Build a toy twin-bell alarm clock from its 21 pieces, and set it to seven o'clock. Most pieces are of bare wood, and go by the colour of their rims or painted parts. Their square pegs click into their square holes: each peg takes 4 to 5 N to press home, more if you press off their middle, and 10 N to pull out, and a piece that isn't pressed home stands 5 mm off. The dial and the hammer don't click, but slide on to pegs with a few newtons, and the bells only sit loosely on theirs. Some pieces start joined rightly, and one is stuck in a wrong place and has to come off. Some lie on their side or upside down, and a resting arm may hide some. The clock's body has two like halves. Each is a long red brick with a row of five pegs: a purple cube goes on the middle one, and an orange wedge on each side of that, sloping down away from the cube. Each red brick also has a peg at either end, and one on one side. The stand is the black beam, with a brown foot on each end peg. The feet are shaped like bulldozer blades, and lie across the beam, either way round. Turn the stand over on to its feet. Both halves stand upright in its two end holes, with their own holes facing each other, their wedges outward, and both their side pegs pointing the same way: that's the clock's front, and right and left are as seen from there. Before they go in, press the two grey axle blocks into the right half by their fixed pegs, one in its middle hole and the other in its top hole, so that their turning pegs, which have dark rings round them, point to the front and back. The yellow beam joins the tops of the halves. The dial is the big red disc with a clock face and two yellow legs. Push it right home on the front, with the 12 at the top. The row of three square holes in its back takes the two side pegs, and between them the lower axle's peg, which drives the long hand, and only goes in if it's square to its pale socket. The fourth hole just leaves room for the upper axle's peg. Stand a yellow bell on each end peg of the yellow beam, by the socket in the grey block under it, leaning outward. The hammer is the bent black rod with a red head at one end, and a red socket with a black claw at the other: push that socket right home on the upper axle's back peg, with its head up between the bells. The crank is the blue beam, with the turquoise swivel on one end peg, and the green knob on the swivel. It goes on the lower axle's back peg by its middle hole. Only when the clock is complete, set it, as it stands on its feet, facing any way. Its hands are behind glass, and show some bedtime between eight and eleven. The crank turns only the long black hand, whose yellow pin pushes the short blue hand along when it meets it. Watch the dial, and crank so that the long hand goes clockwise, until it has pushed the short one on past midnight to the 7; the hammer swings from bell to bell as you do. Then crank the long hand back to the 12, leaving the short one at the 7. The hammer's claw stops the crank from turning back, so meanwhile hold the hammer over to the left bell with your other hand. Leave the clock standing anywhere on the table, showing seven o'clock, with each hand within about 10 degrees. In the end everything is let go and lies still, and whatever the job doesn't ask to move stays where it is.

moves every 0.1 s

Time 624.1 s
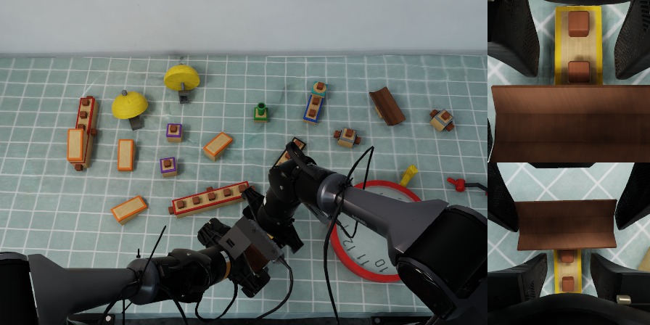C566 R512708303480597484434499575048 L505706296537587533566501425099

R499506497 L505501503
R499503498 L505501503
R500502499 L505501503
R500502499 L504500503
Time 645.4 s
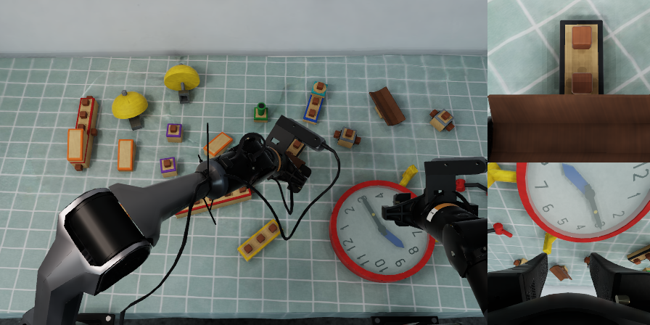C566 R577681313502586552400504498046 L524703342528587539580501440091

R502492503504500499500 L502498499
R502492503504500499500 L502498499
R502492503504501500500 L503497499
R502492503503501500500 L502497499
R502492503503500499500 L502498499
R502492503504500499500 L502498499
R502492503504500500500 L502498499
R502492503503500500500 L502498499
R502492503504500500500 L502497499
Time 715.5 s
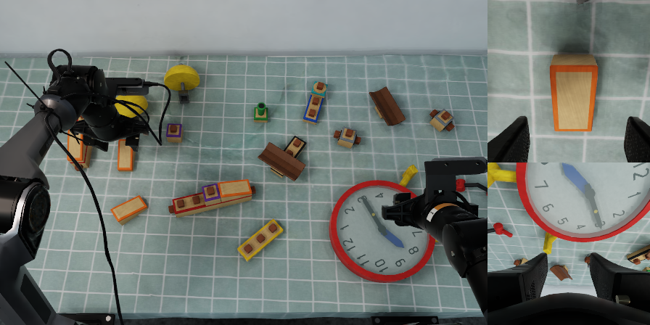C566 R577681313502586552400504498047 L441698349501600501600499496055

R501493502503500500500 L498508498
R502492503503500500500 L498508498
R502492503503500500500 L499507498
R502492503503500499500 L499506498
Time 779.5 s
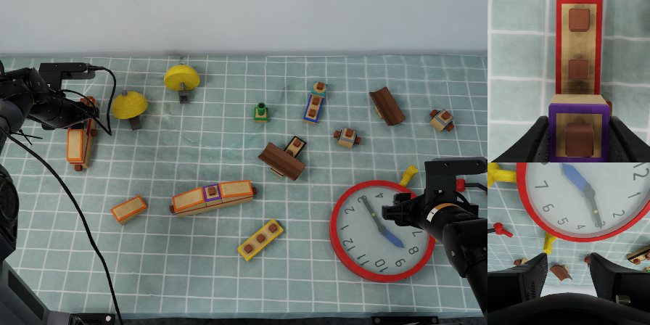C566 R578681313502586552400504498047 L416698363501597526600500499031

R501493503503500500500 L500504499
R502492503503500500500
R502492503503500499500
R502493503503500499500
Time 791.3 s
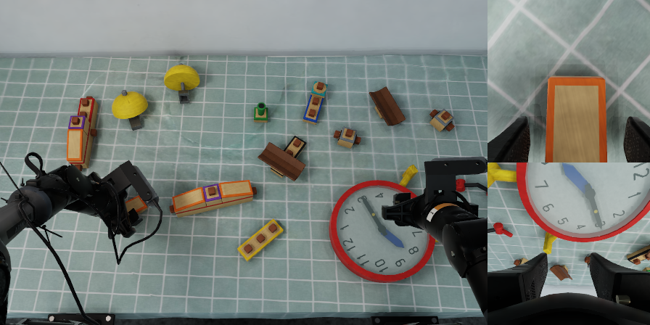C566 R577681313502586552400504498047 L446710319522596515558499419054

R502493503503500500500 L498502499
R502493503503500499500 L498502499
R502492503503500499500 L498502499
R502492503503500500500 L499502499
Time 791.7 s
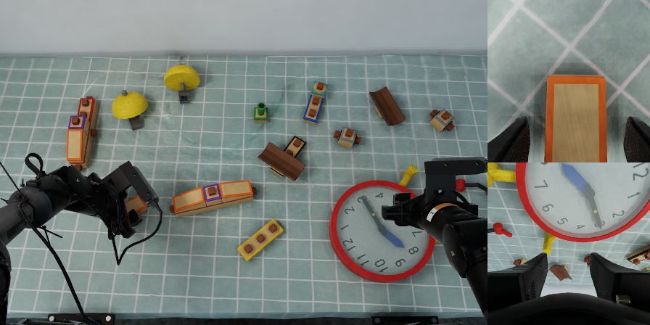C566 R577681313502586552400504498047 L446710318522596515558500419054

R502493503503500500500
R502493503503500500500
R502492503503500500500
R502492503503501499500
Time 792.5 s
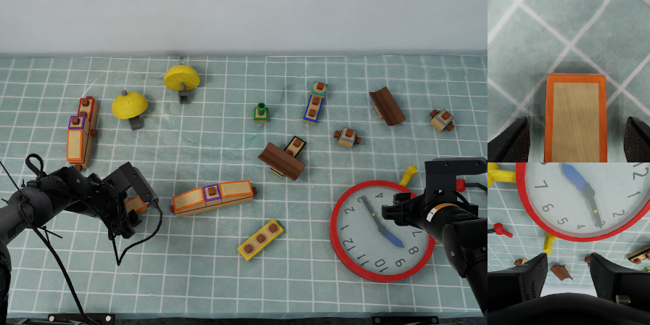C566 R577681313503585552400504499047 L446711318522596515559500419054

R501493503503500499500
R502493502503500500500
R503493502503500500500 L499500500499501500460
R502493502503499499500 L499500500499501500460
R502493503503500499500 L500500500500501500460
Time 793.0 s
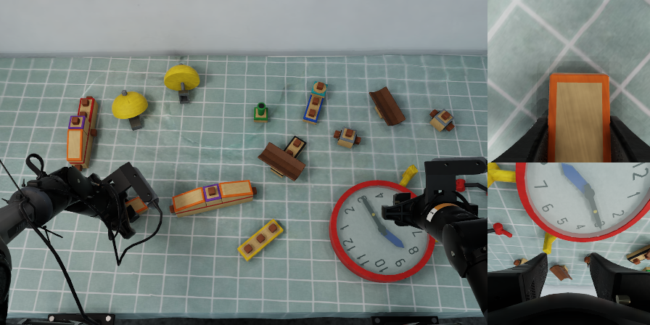C566 R577681313502586552400504499047 L446711318521597515559499419031

R502493503503500500500 L500499502500500500470
R502492503503500500500 L499499502500500500470
R502492503503500499500 L499499501500500500470
R502493503503500499500
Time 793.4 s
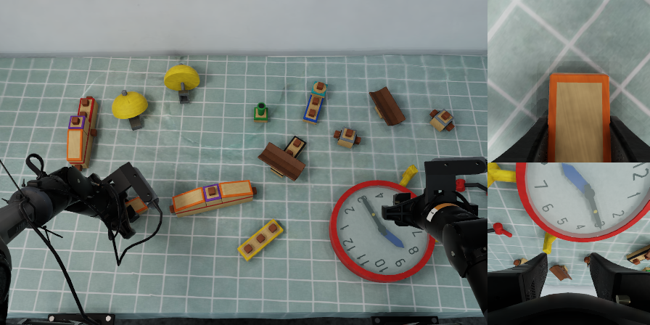C566 R577681313502586552400504498047 L446711318521597515558499419031

R502493503503500500500
R502492503503500500500
R502492503503500500500
R502493503503501500500
R502493503503501499500
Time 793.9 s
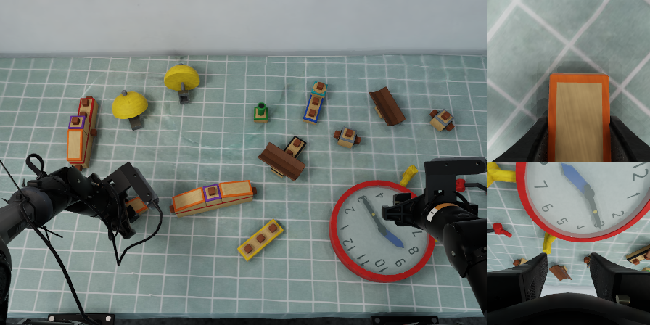C566 R577681313502586552400503498047 L446711318521597515558499419031

R502492503504501500500
R503492503504501499500
R502493503503500499500
R502493503503500499500
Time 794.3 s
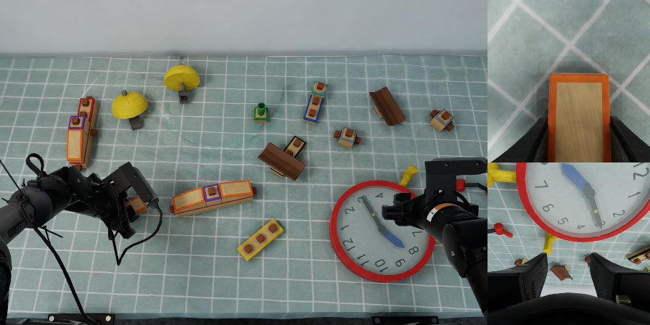C566 R578681313503585552400504499047 L446711318521597515558500419031

R502493502503500499500
R502493503503500499500
R502493503503500499500
R502493502503500500500
R502493502503500500500
R502493503503500500500
R502492503503500499500
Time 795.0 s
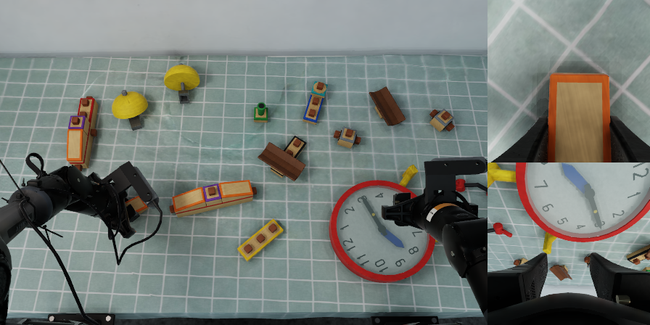C566 R577681313502586552400504498047 L446711318521597515558500419031

R502492503503500499500
R502493503503500500500
R503493503503500499500
R502492503503500500500
R502493502503500500500
R502493503503500500500
R502493503503500500500
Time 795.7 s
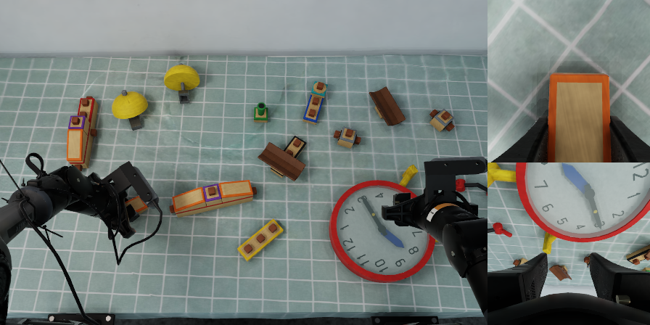C566 R577681313502586552400504498047 L446711318521597515558500419031

R502492503503501499500
R502492503504501499500 L501492501
R502493503503501500500 L501485501
R503493503503500500500 L499474512500496499490
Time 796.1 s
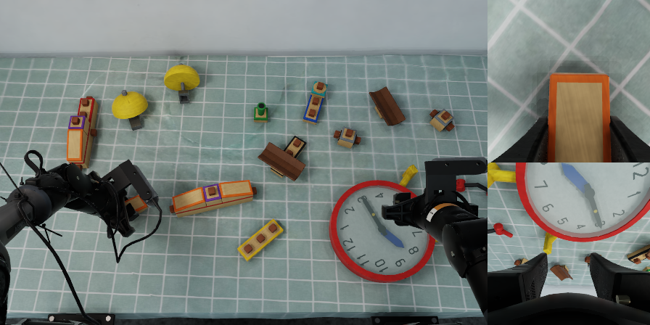C566 R578681313503585552400504499047 L446709319522597514558499418031

R502493502503500499500 L497465523500493499490
R502493502503500499500 L491460541500486499490
R502493503503500500500 L486459553500480500490
R502493503503500500500 L480463560499475500490
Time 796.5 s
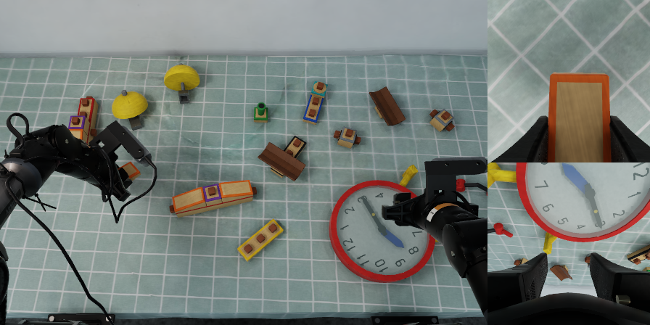C566 R578681313503586552400504499047 L443696334520596518569499428031

R501493503503500499500 L475469561498473500490
R502493502503500499500 L469476561498470500490
R502493503503500500500 L465481561499469500490
R502493503503500500500 L460490560500467500490
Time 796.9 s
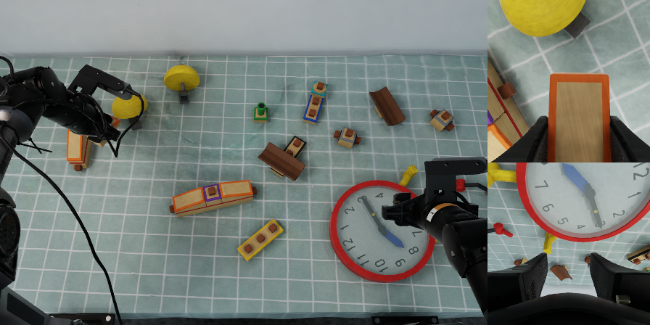C566 R578681313503585552400504498047 L433688356513597522589499454031

R501493503503500500500 L457497559500465500490
R502493503503500500500 L458506551501468500490
R502492503503500500500 L461512543501471500490
R502492503503500499500 L472518529501479500490
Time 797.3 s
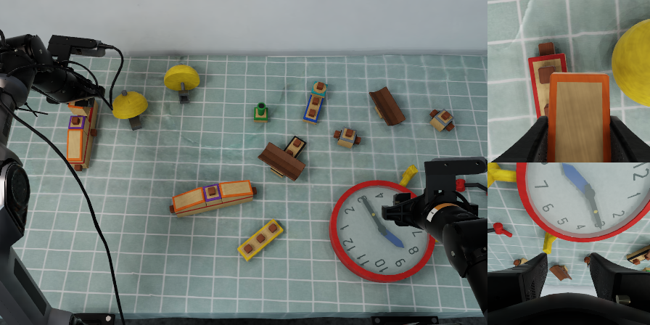C566 R577681313502586552400504498047 L420691373504597525599499487031

R502493503503500499500 L481522518501485500490
R502492503503501500500 L490518509502492500490
R502492503503501500500 L495513506503496500490
R502493503503500500500 L498508503
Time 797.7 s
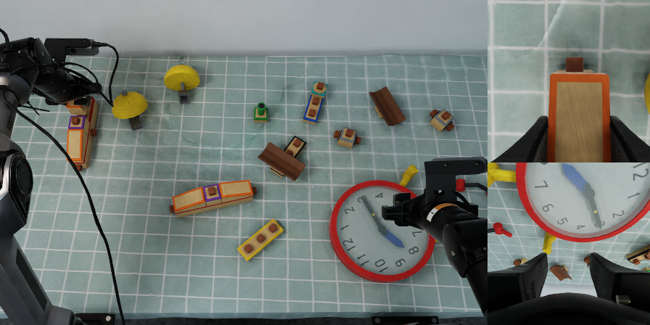C566 R577681313502586552400504498047 L416697375502597525600499496031

R502493503503500499500 L499505501
R502492503503500500500 L500502501
R502492503503501500500
R502492503503500500500
R502493503503501500500
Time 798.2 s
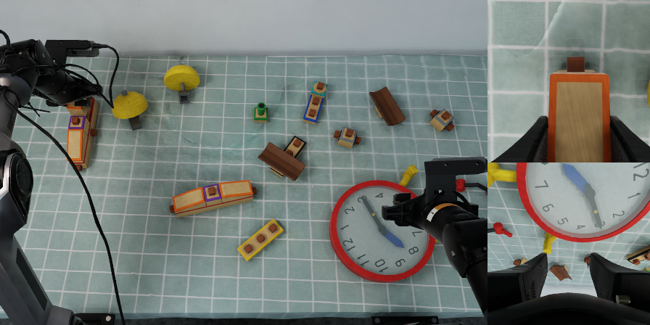C566 R578681313502586552400504498047 L416697375502597525600499496031

R501492503503501500500
R502492503504501500500
R502493503503500500500
R502493503503500499500
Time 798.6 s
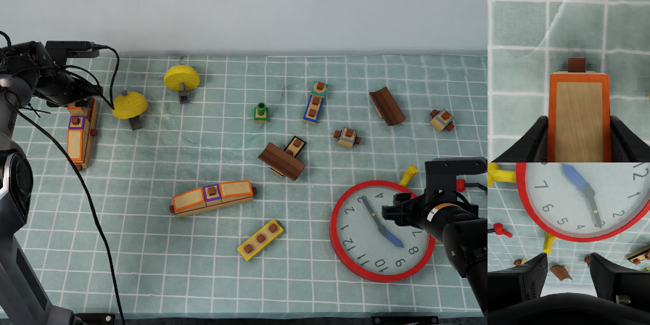C566 R578681313502586552400504498047 L416698376501597526600500497031

R501493503503500499500
R501492503503500500500
R502492503503500500500
R502493503503500499500
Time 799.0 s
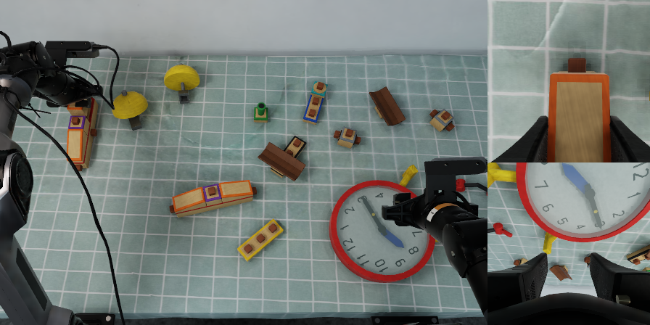C566 R577681313502586552400504498047 L416698376501597526600499497031

R502492503503500499500
R502492503503501500500
R502493503503501500500
R502493503503500499500
R502492503503500499500
R502493503503500499500
R502493503503500499500
R502492503503500500500
R503492503503500500500
R502493503503500500500
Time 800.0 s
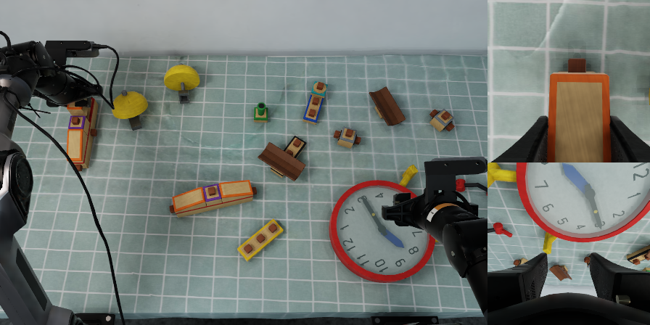C566 R577681313502586552400504498047 L416698376501597526600500497031

R502493503503500499500
R502492503504501499500
R502492503503501500500
R502493503503501500500
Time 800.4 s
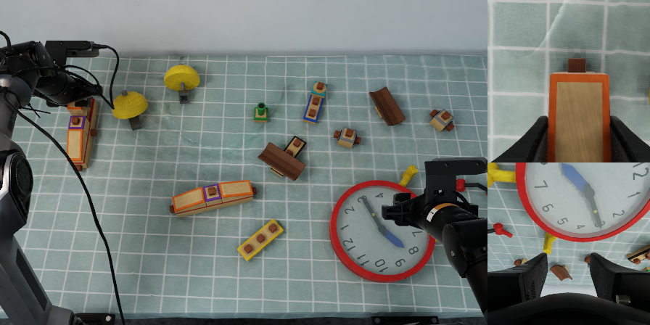C566 R577681313502586552400503499047 L416698376501597526600500497031

R502493503503500499500
R502492503503500499500
R502493503503500499500 L501501500
R502493503503500499500 L501502499
R502492503503500499500 L501503498
R502493503503500500500 L502503498
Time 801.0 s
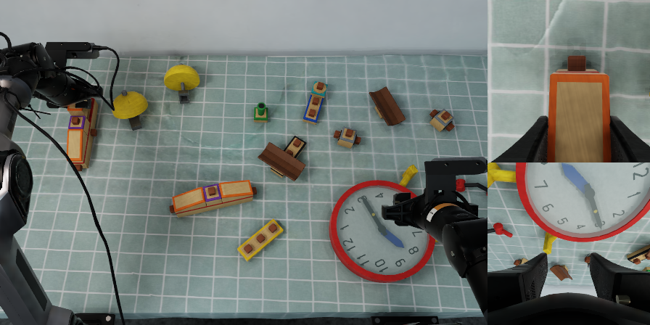C566 R577681313502585552400504499047 L416698375501597526600499497031

R503493502503500500500 L501503499
R502492503503500499500 L501504500
R502493503503500499500 L501503501
R502493503503500500500 L501502501
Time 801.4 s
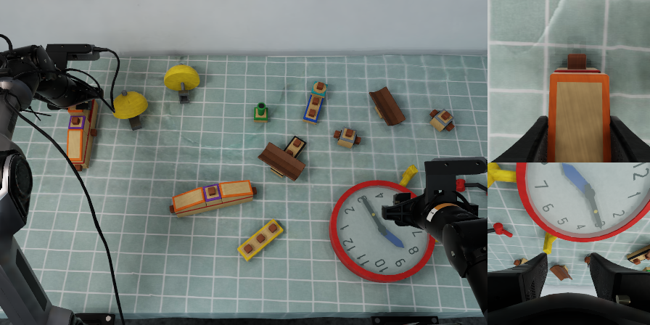C566 R577681313502586552400504498047 L416699375501597526600499497031

R502493502503500500500
R501492503503500500500
R502492503503500500500
R502492503503500499500
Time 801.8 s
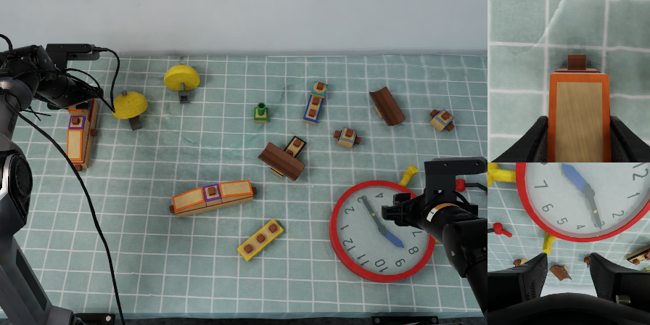C566 R577681313502586552400504498047 L416699375501597526600499497031

R502492503503500499500
R502493503503501500500
R502493503503501500500
R502492503503501499500
R502492503503500499500
R503493503503500499500
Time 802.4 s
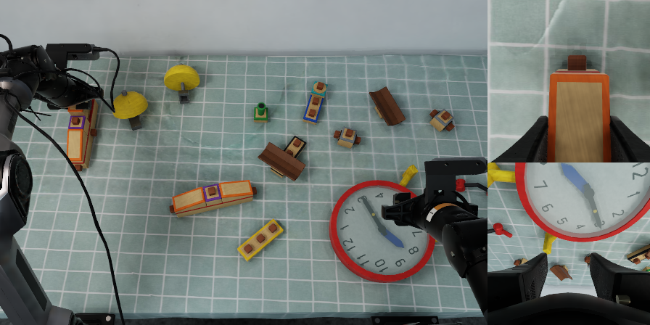C566 R577681313502585552400503499047 L416699375501596526600499497031

R502493502503500499500
R502492503503500499500
R502493503503500500500
R503493503503500499500
R502493502503500499500
R502493502503500500500
R502493503503500500500
R502493503503500499500
R502492503503500499500
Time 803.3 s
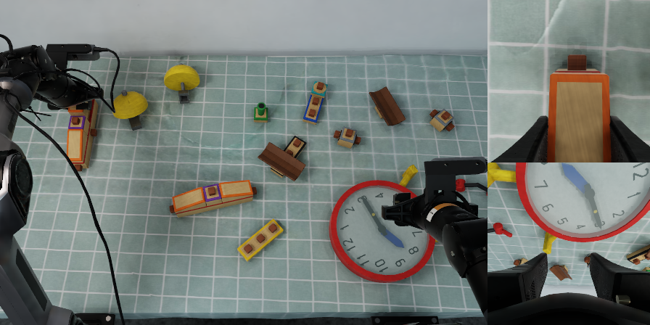C566 R577681313502586552400504498047 L416699375501597526600499497031

R502493502503500500500
R502493502503500500500
R502493503503500500500
R502492503503500500500
R502492503503500499500 L501501500
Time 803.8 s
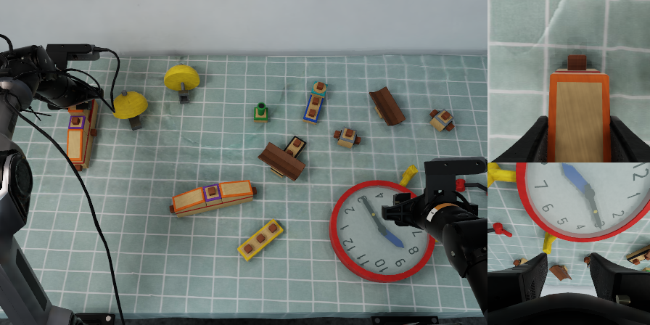C566 R577681313502586552400504498047 L416699375501597526600499497031

R502493503503501499500 L501502500
R502493503503501500500 L501503500
R503492503503501500500 L500503499
R502493502503500499500 L500504499
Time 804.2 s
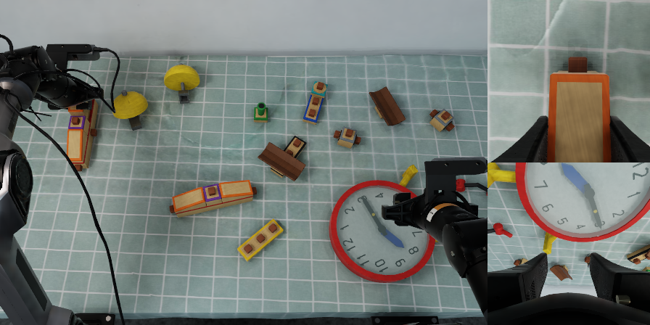C566 R577681313502585552400503499047 L416700375501596527600500497031

R502493502503500499500 L500504498
R502493503503500500500 L500504498
R502493503503500499500 L501504499
R502493503503500499500 L501505499
R502493502503500500500 L500505499
R502493502503500500500 L501518494496500500490
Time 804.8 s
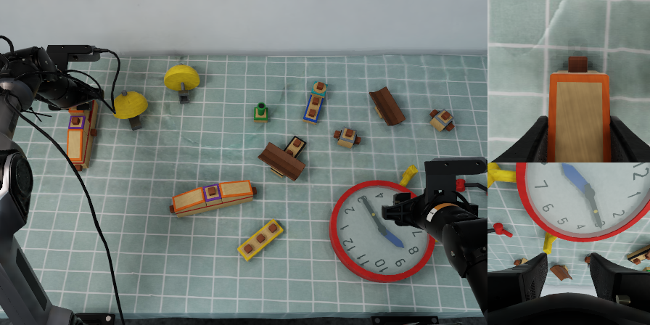C566 R577681313502585552400504499047 L416700375501596527600500498031

R502493503503500500500 L502530489493500500490
R502493503503500499500 L502541484489500499490
R502492503503500499500 L503551478486500499490
R502492503503500500500 L504561473482501498490
R502493503503500500500 L504572468479501498490
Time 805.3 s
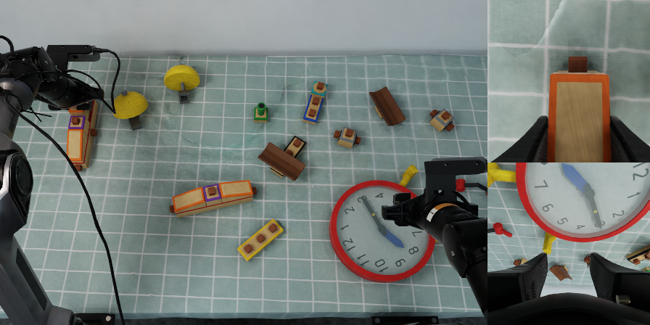C566 R577681313502586552400504498047 L416700376501596527600500498031

R502493503503500500500 L504566469480501498490
R502492503503501500500 L504563468481501498490
R502492503503500499500 L505563467481501498490
R502492503503501499500 L500500500500500500490
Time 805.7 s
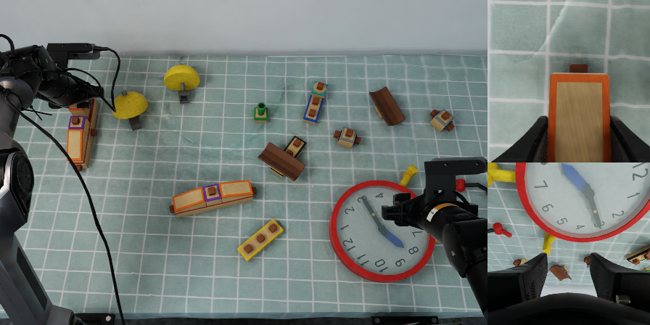C566 R577681313502586552400504498047 L416700376501596527600500498031

R502492503503500499500 L500500500500500500490
R503493503503500499500 L500509496
R503493503503500499500 L501508497
R502492503503500499500 L500508497
R502493502503500500500 L500506496
R502493503503500500500 L500504497
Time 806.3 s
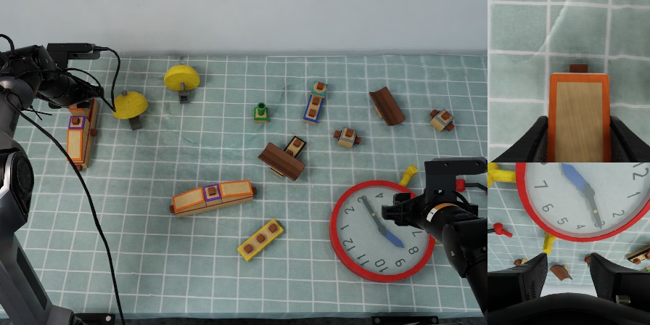C566 R577681313502586552400504499047 L416700376501596527600500498031

R502493503503500499500 L501502494497500500490
R502492503503500499500 L502500490496500500490
R502492503503500500500 L502501490496500500490
R502493502503500500500 L502502491496500500490
R501493503503500500500 L502503492497500500490
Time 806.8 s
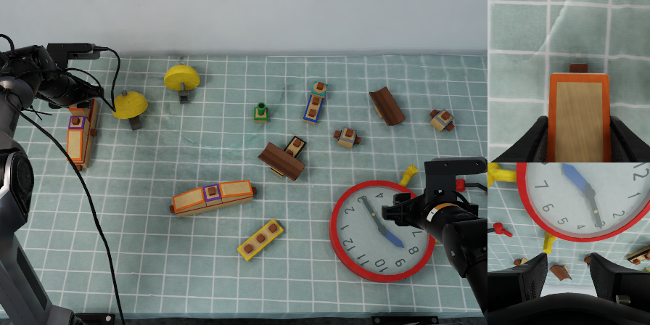C566 R577681313502586552400504498047 L416700376501596527600500498031

R502493503503500499500 L502504492497500500490
R502492503503500499500 L502504492497500500490
R502492503503501500500 L502504491496500500490
R502492503503500500500 L502504491496500500490
R502493503503500499500 L502504491496500500490
R502493503503500499500 L502504492496500500490
R502492503503501500500 L502504492496500500490
R502492503503501500500 L501503493
R502492503503500499500 L501503493
R502492503503500499500 L501503493
R502493503503500500500 L501504493
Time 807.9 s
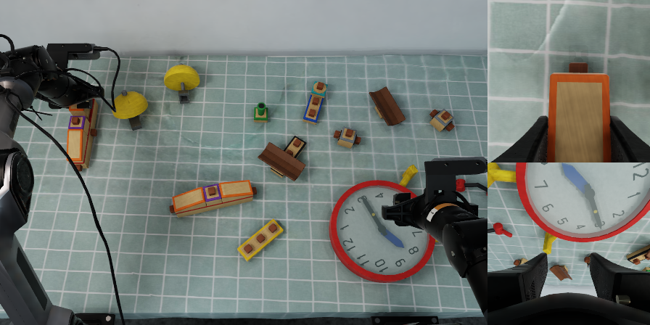C566 R577681313502586552400504498047 L416700376501596527600499498031

R503493503503501500500 L502504493
R502492503503500500500 L501503494
R502492503503500499500 L501503494
R502493503503500499500 L501503495
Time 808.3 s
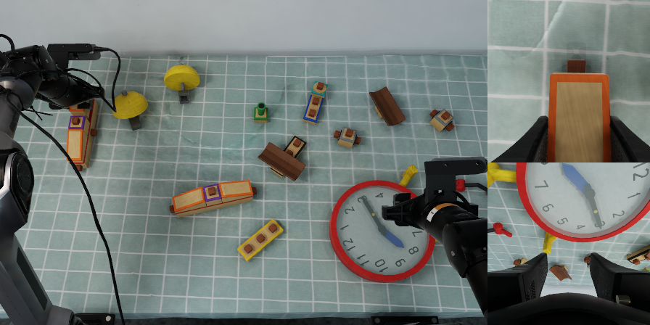C566 R577681313502586552400504498047 L416700376501596526600499498031

R502493503503501500500 L500503495
R502492503503501500500 L500503495
R502492503503500500500 L500503495
R502493503503500499500 L500503495
R502492503503500500500 L500503495
R501492503503501500500 L501503495
R502493503503500500500 L500503496
R502493503503501500500 L500503497
R501492503503500500500 L501503497
R502492503503500500500 L501503497
R501493503503500500500 L500503497
